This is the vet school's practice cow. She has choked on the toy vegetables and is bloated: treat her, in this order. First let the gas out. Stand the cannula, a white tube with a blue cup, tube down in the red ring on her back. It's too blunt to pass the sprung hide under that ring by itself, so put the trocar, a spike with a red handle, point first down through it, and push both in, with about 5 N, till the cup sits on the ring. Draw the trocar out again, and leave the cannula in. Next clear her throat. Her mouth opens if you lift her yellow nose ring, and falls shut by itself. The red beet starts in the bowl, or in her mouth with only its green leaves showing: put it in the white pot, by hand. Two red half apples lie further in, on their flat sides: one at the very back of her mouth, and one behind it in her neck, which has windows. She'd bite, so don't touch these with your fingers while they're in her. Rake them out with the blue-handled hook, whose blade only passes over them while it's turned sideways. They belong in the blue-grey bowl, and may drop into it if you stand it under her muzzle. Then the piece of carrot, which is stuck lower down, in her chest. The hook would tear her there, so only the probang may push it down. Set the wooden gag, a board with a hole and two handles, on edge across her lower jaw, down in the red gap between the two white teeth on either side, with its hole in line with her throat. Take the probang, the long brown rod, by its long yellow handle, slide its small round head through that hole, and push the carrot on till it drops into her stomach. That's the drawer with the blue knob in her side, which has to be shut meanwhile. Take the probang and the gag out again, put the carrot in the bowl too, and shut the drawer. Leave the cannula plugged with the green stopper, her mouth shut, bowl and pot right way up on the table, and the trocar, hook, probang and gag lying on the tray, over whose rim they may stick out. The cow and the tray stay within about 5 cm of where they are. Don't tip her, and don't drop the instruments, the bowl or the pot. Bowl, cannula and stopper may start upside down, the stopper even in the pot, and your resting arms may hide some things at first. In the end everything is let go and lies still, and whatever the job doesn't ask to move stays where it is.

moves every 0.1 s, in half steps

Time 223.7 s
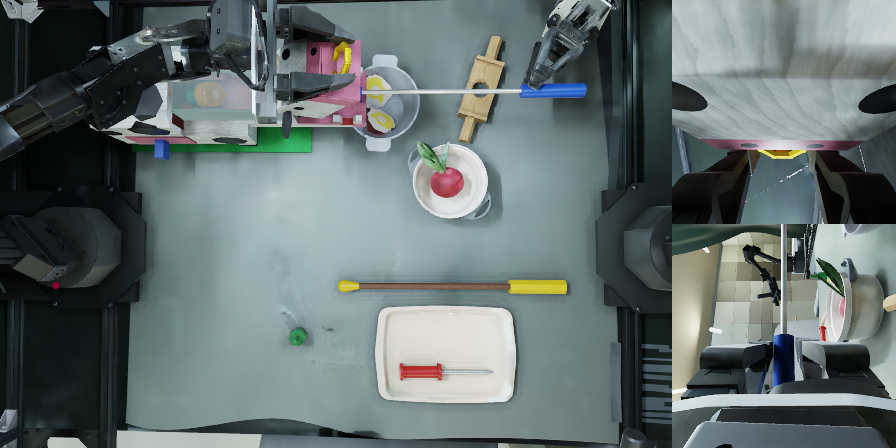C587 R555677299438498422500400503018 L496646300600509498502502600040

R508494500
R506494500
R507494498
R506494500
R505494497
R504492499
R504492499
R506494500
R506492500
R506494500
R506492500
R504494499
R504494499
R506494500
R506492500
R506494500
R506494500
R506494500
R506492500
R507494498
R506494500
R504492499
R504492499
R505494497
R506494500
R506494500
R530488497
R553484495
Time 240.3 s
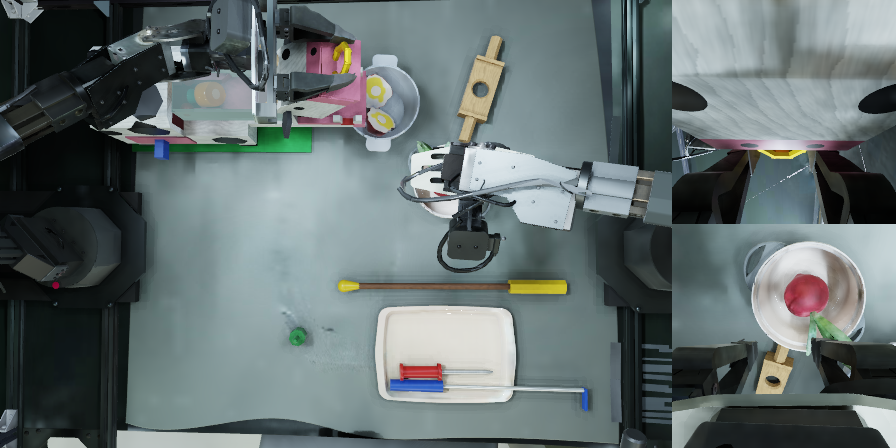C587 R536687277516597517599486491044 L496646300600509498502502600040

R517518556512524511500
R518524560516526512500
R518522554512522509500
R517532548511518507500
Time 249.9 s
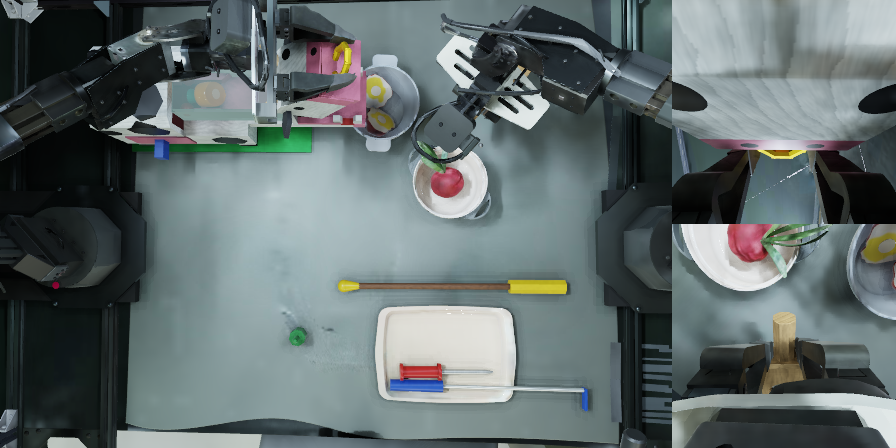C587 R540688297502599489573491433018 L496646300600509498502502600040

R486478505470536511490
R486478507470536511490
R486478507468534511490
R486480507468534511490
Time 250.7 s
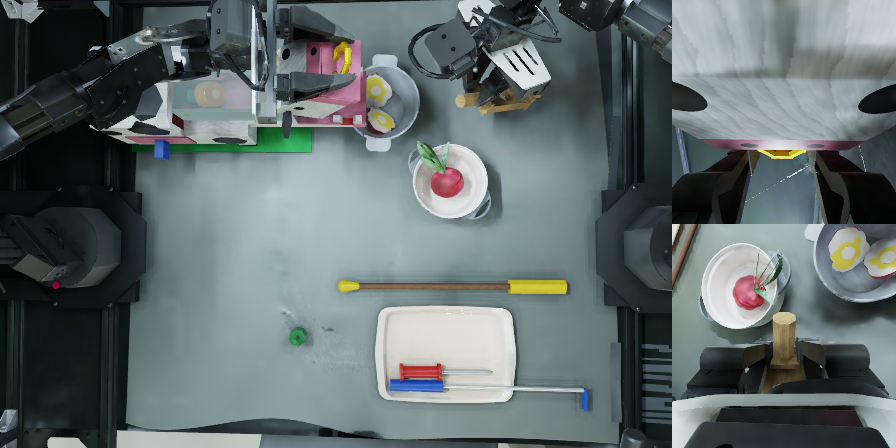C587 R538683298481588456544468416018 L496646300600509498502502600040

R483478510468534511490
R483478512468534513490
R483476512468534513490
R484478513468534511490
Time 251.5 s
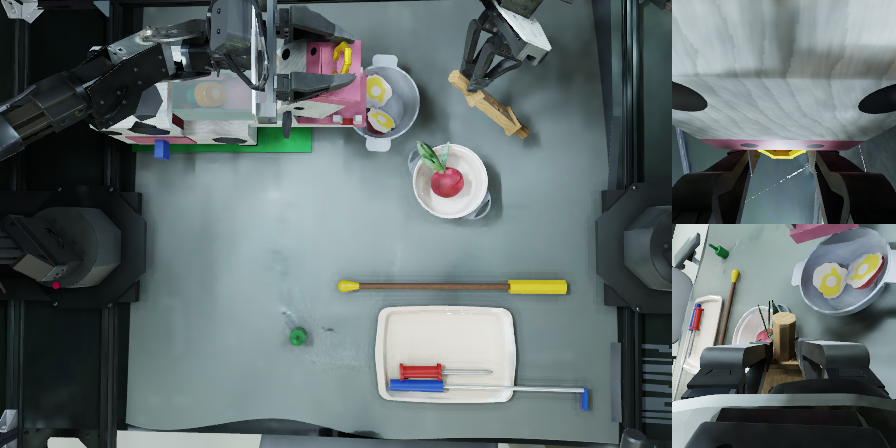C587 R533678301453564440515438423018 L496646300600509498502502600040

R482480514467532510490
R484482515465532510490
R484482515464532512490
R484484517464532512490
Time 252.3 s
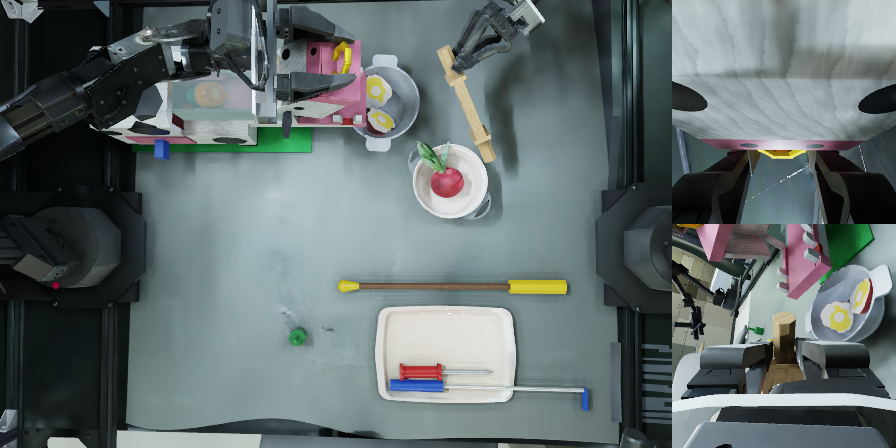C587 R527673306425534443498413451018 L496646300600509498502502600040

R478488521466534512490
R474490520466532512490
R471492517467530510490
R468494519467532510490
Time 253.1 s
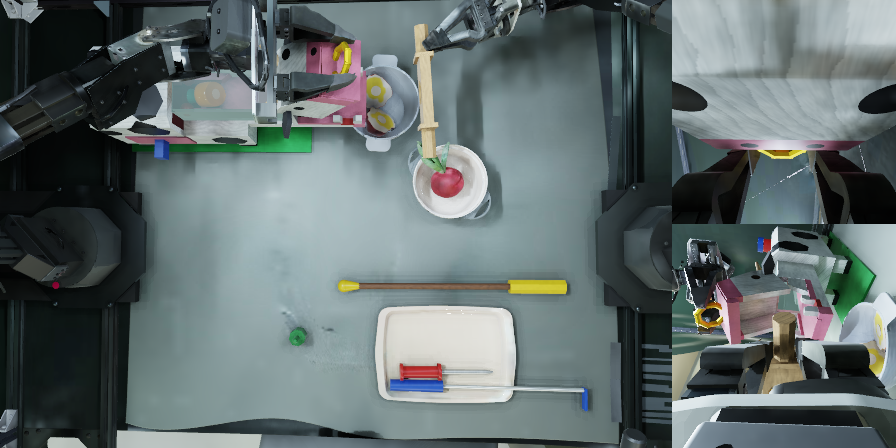C587 R516672313406506467497400490018 L496646300600509498502502600040

R436496515473524510490
R454494509484516506490
R460496504493508504490
R460498502
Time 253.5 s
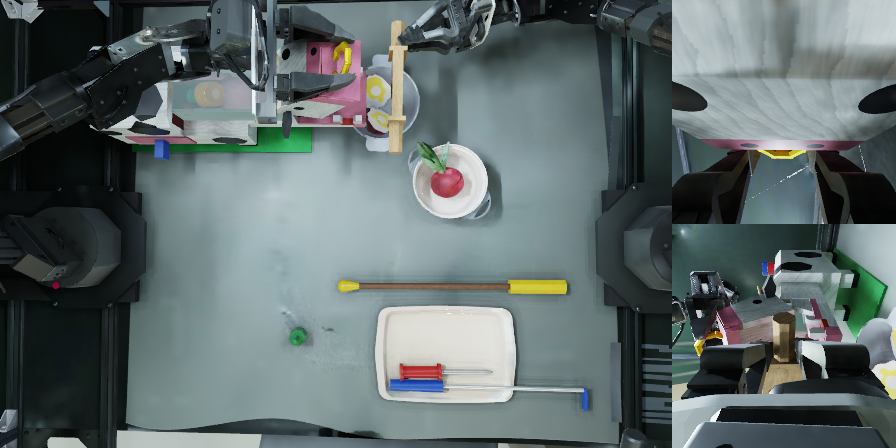C587 R508673315403501475499400500018 L496646300600509498502502600040

R458496504
R465490501
R470490503
R474490506
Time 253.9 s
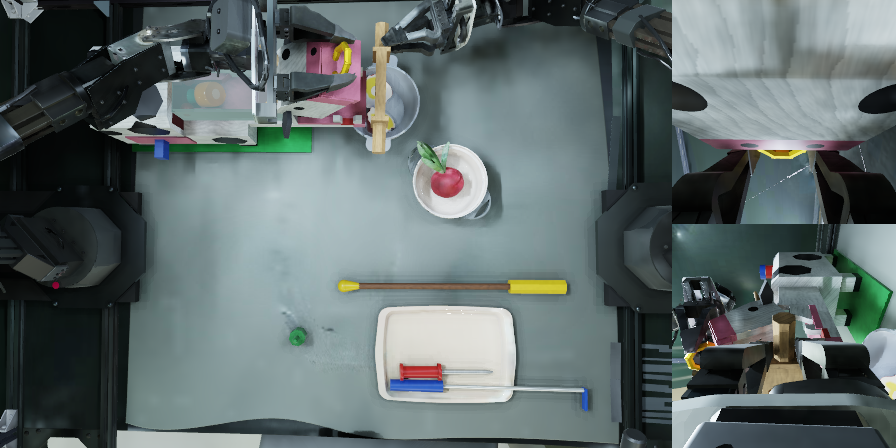C587 R503673315403501475499400501018 L496646300600509498502502600040

R477490502
R477490501
R477488501
R477490501
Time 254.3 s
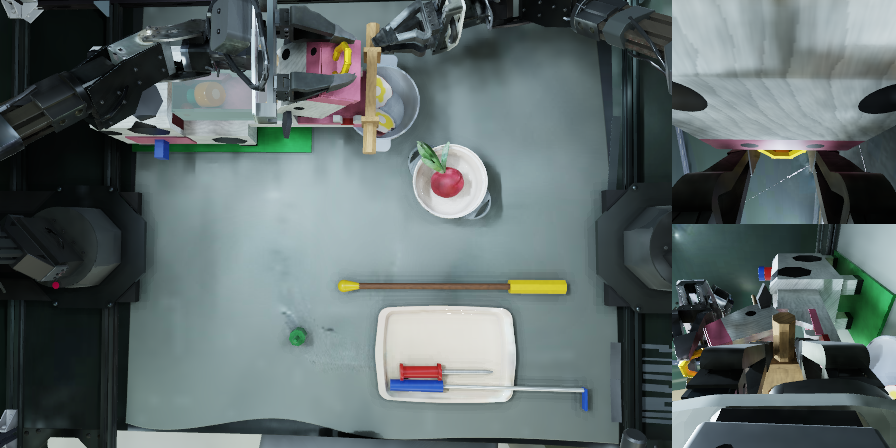C587 R500674315403501476499400501018 L496646300600509498502502600040

R481488501
R485488500
R491488502
R493488502
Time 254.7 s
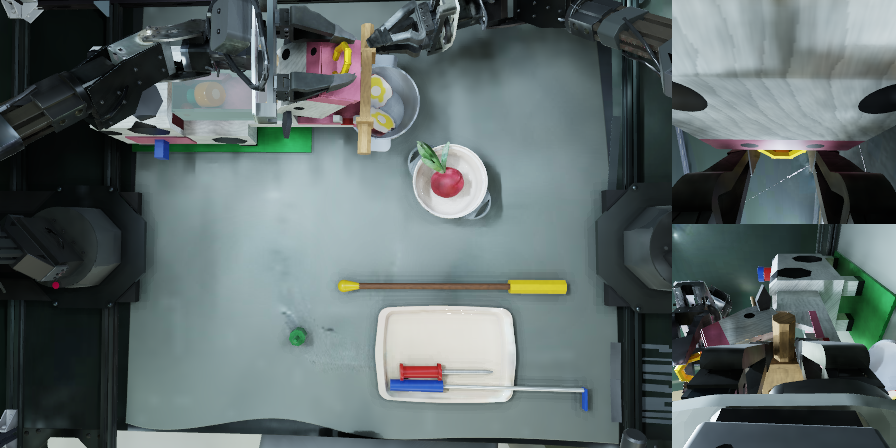C587 R498674315403501476499400501018 L496646300600509498502502600040

R495486503
R495488503
R495486503
R495488503
R496486501
R495486503
R496488501
R496490499
R496490499
R496490499
R496490499
R496490499
R496490499
R496488499
R496490499
R496490499
R498492500
R498492500
R498490500
R498490500
R498492500
R498492500
R492494500
R485494500500500502490
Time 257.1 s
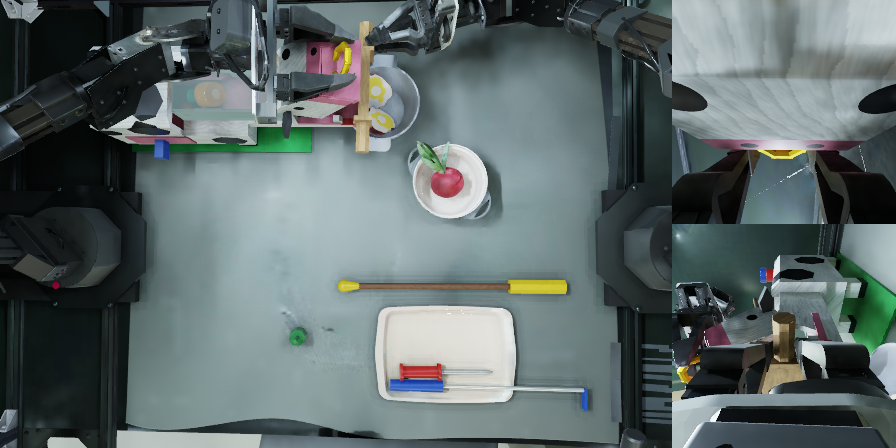C587 R497673315403500476500400501018 L496646300600509498502502600040

R481496501
R485500500
R485500500
R485498502
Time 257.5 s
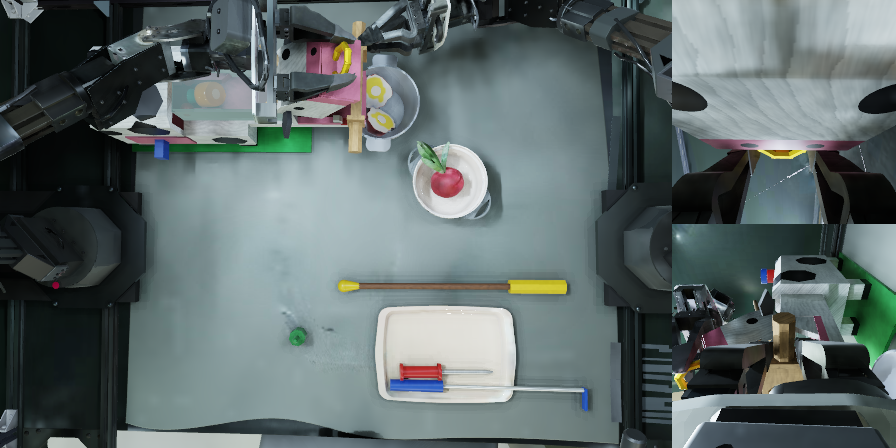C587 R495673315403500476500400501018 L496646300600509498502502600040

R481498501
R486498499
R487500501
R485500500502498500490
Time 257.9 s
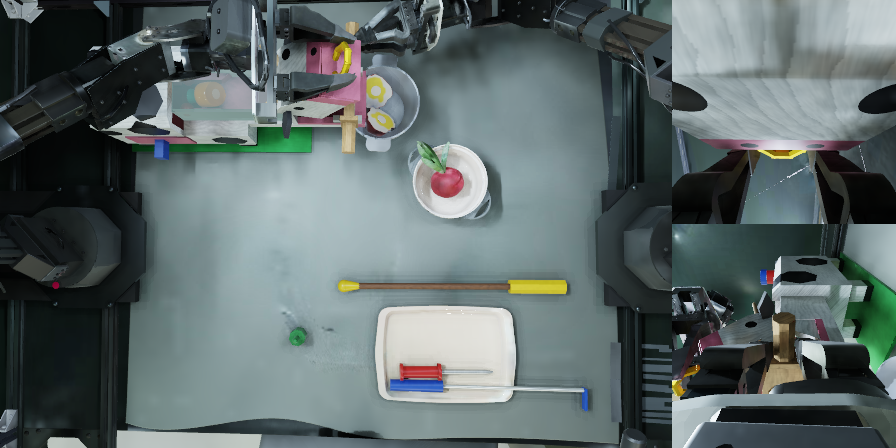C587 R493673315403500476500400501018 L496646300600509498502502600040

R487500503
R492504500
R496508499
R498512500
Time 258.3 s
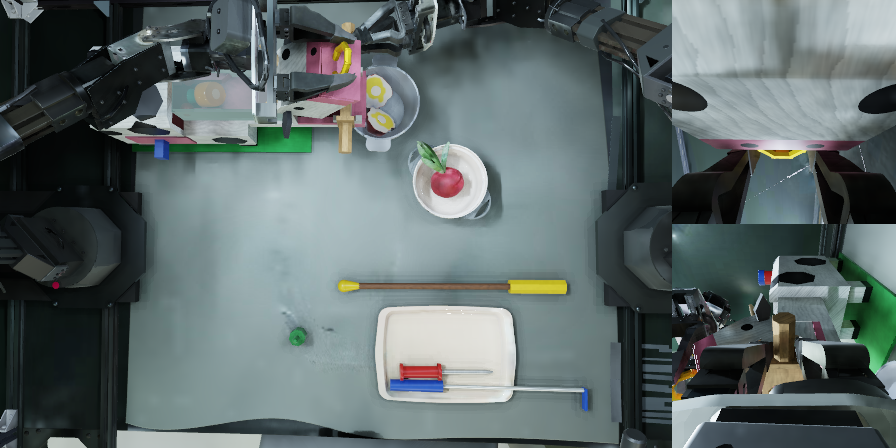C587 R492674315403500475500400501018 L496646300600509498502502600040

R498512500
R499512498
R499512498
R499510498
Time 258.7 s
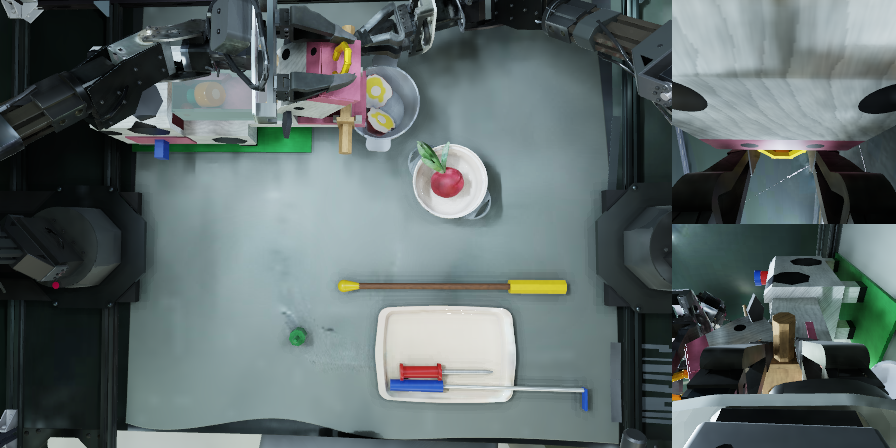C587 R492676315403500475500400502018 L496646300600509498502502600040

R499514498
R500520498
R501524496
R501514496
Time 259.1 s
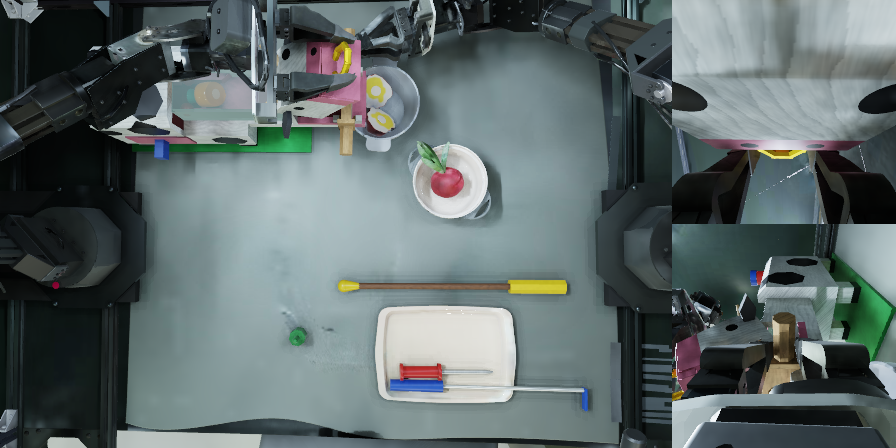C587 R492679315403500475500400501018 L496646300600509498502502600040

R500506498
R500504498
R501504496
R501504496
R500504498
R500504498
R500504498
R500504498
R500504498
R501506496
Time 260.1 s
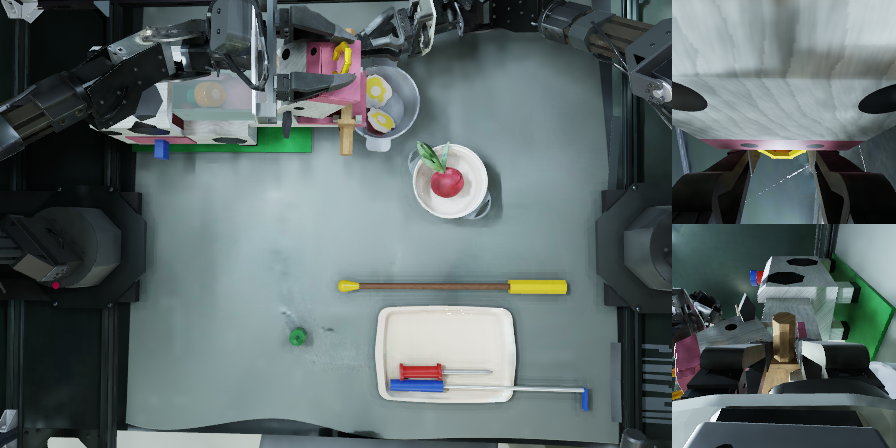C587 R492679315403499475500400501018 L496646300600509498502502600040

R501504496
hold
hold
hold
hold
hold
R500504498
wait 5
R500502500498500500524
R500502500498500500524
R500502500498500500519
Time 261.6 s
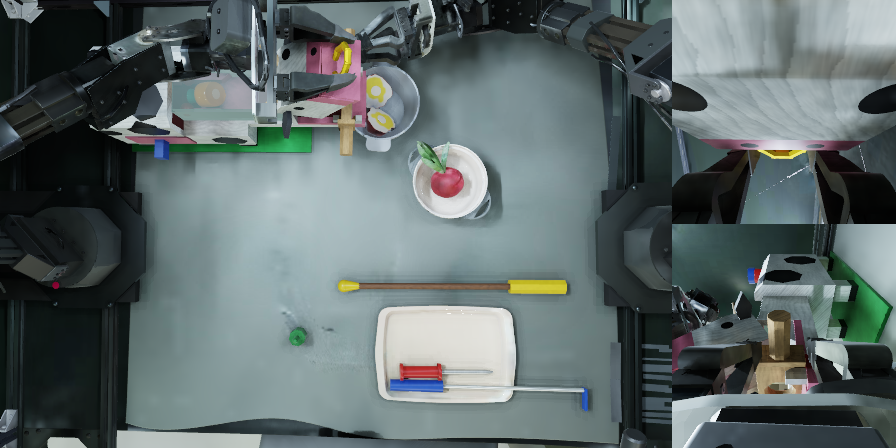C587 R492680315403500474500400500038 L496646300600509498502502600040

R500496502
R500494502
R500494502
R501492504
R501492504
R500492502
R524488510
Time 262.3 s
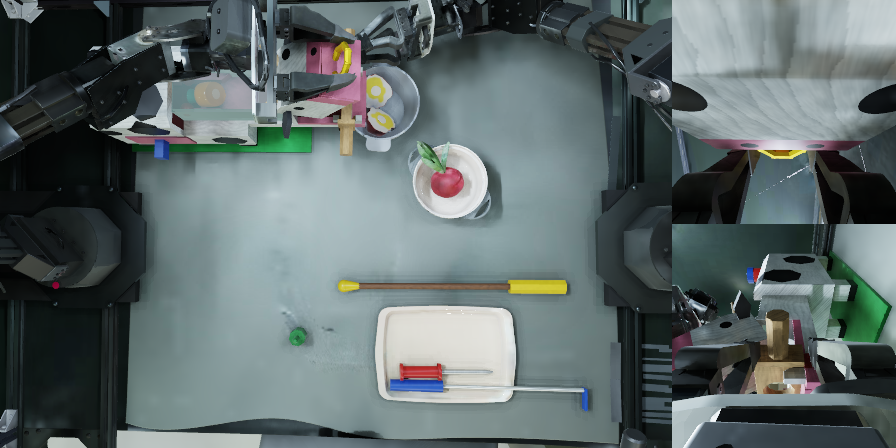C587 R492681314403500474500400501040 L496646300600509498502502600040

R549482516
R571480522501502502510
R583474529503504503510
R586476509509498496506
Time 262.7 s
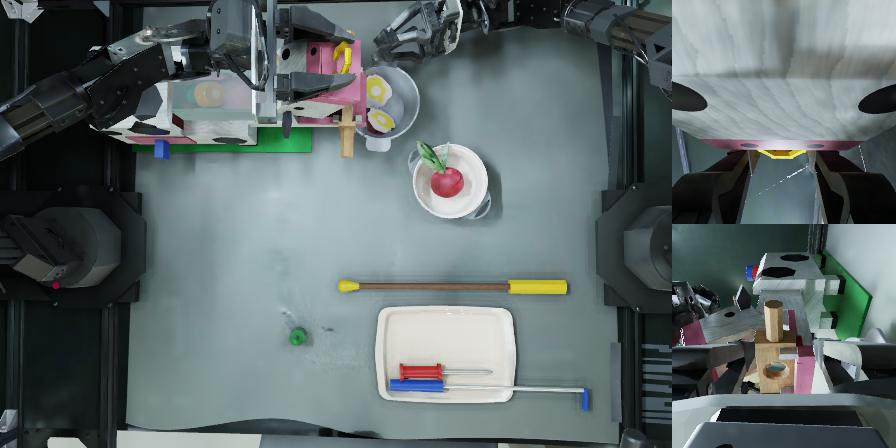C587 R503681316404502474498400501049 L496646300600509498502502600040

R585480488515492489500
R559478488513492491500
R550482473516490487500
R552486457521486481500
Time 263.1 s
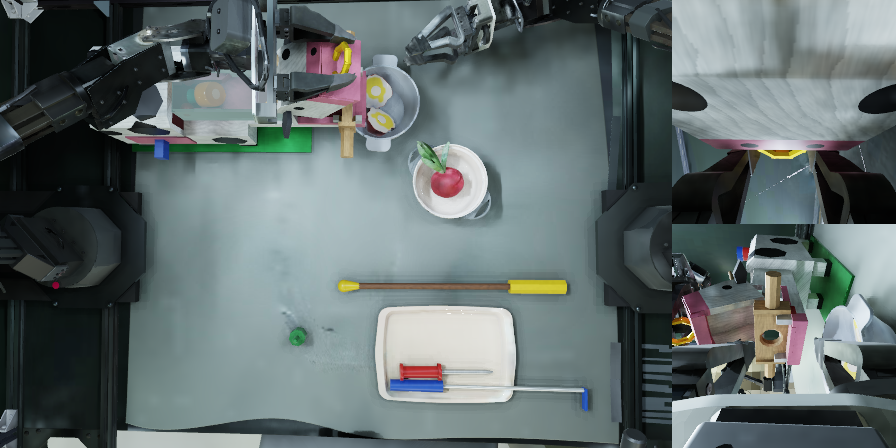C587 R513681311406512468490401492049 L496646300600509498502502600040

R553486443527482476500
R550488438527482476500
R545490435527482476500
R541492434527482474500
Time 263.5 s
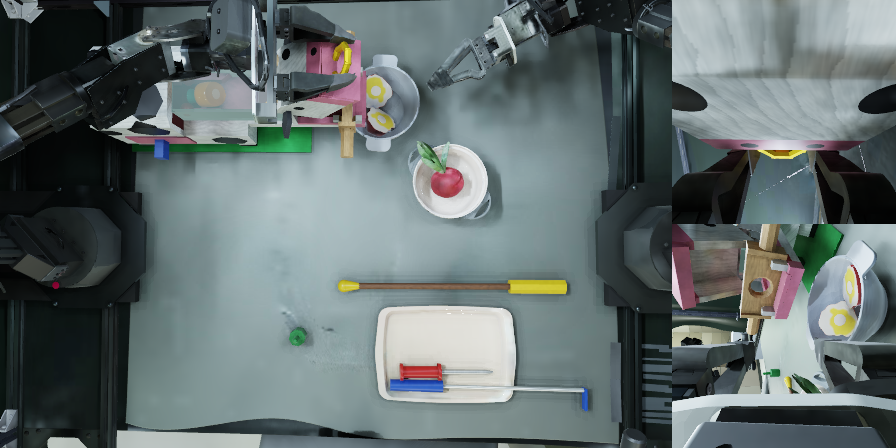C587 R522680300414532461477406474049 L496646300600509498502502600040

R538494429527480474500
R537494427527480474500
R537498427527480474500
R536498429527482474500
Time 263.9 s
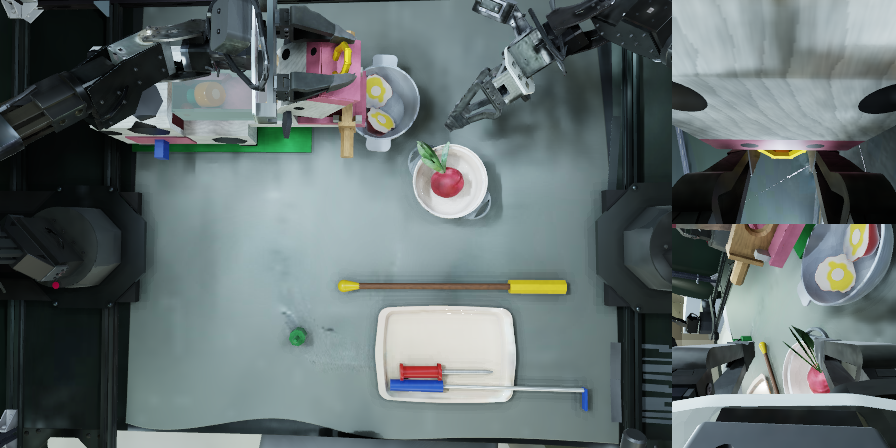C587 R529680287426552457468417454049 L496646300600509498502502600040

R536500429527482474500
R536500429527482476500
R537502427527480476500
R538504429527480476500
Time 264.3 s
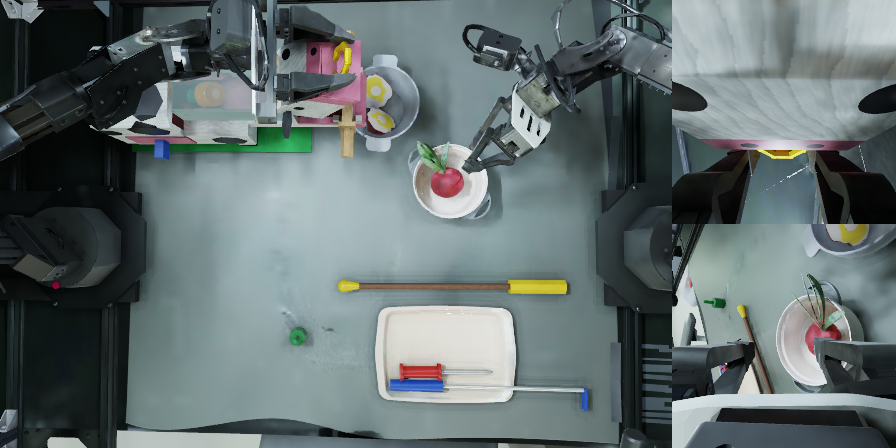C587 R535680274441569459464432437049 L496646300600509498502502600040

R538504429527480476500
R540506430529482476500
R527504457518490486500
R527506457518488486500
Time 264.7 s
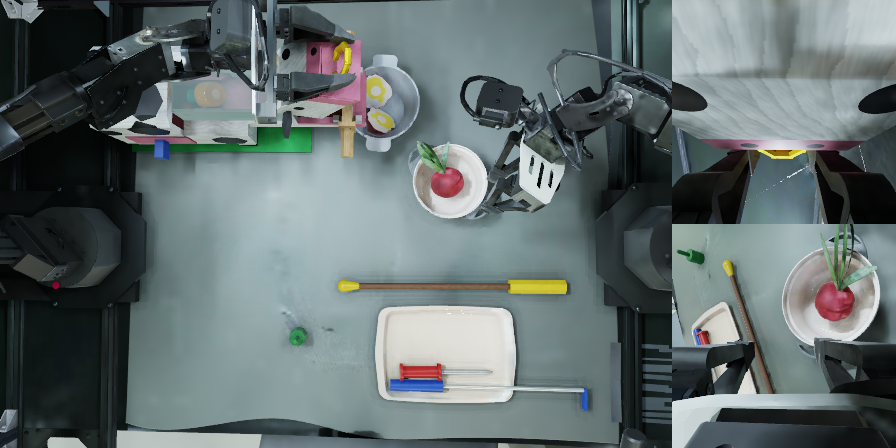C587 R542681263454581464466446423049 L496646300600509498502502600040

R534510453521488483500
R523508458518488486500
R526508455520486486500
R534510453522486485500
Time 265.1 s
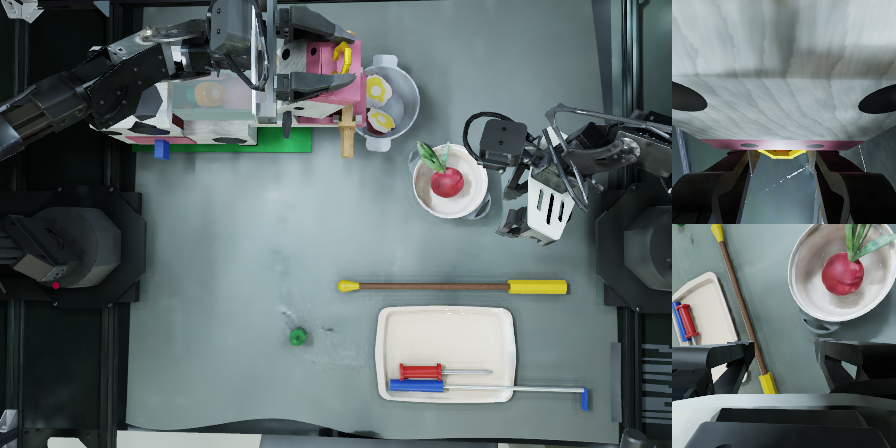C587 R547682254465589471469459414049 L496646300600509498502502600040

R527508457517488488500
R530510456517486488500
R536514453522486485500
R529512460517486488500
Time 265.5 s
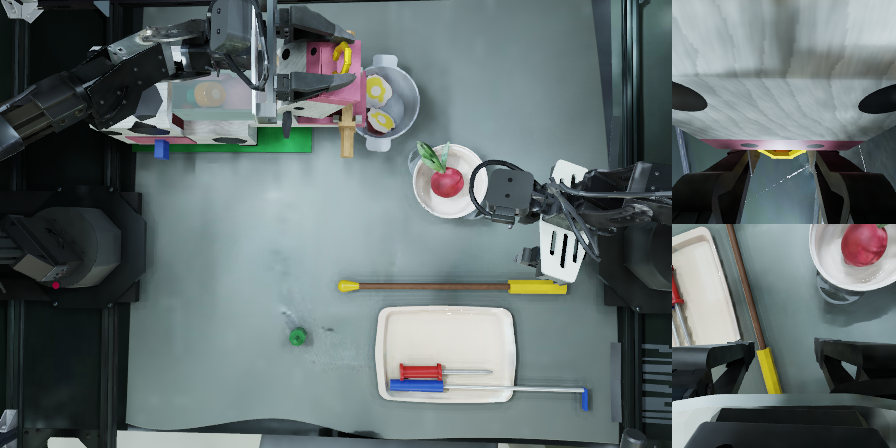C587 R554683245475594478477472407049 L496646300600509498502502600040

R533516459519484488500
R540522456522484487500
R533518459517486490500
R533526459519484490500
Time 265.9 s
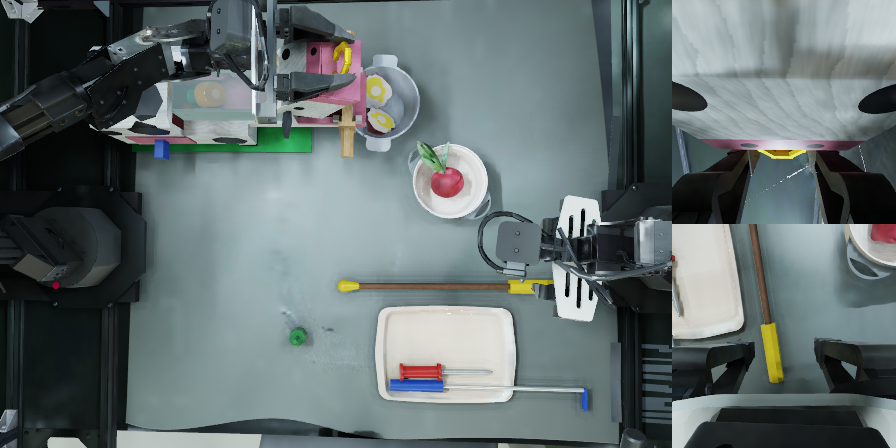C587 R560686238482598487486485402049 L496646300600509498502502600040

R539534460521486489500
R532532461519484490500
R526538471514486493500
R519544482512492495500
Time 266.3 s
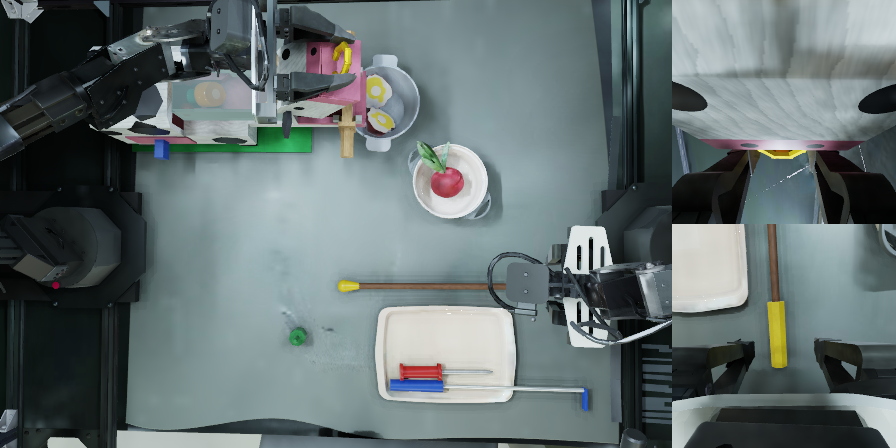C587 R566691231487599496495495400049 L496646300600509498502502600040

R518546484512496495500
R514540485510496494500
R508534492505498495500
R503532497
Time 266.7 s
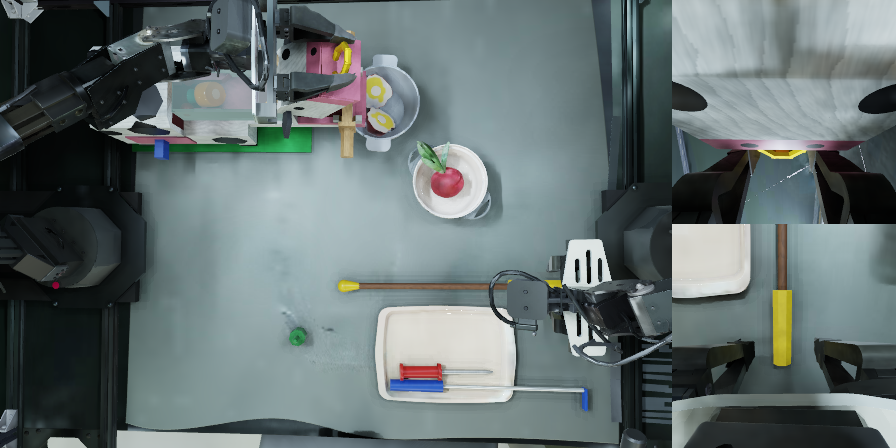C587 R569697229490599499500499400049 L496646300600509498502502600040

R498528500
R498524500
R498522500
R498522500
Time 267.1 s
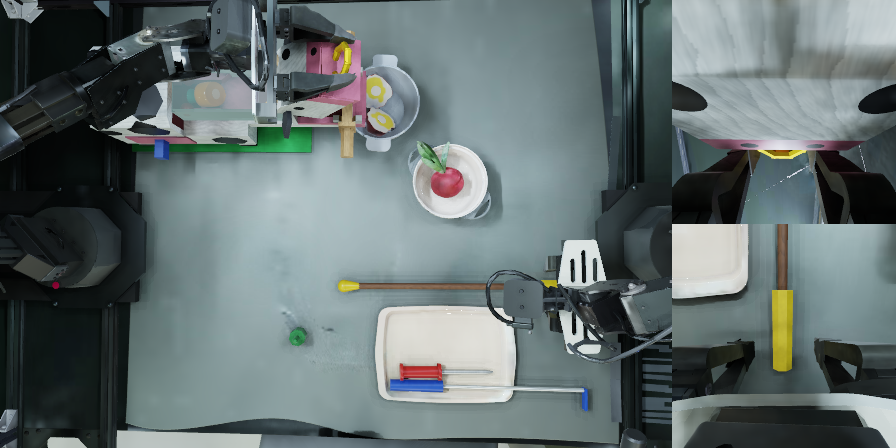C587 R569700229490599500500500400049 L496646300600509498502502600040

R499514498
R499506496500504500500
R499502498
hold
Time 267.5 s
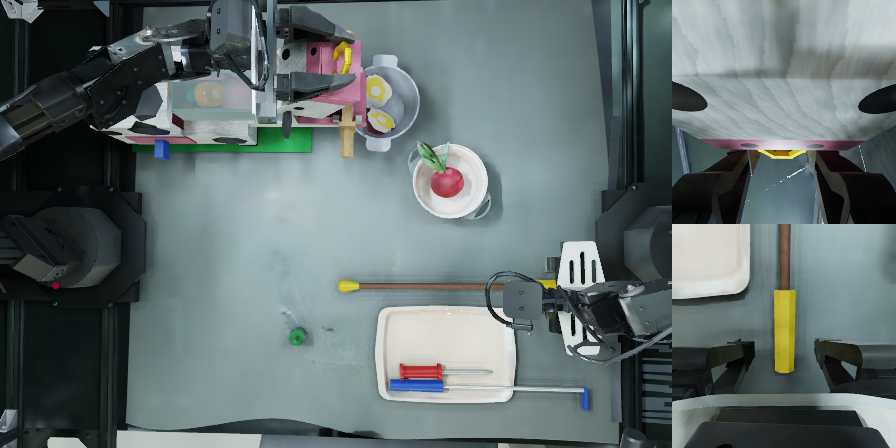C587 R569701228490599499500499400049 L496646300600509498502502600040

R500504500
R498504500
R498504500
R498504501
R498504501
R498504501
R500506502
R498504501
R498504501
R498504501
R498504501
R498504500
R498504501
hold
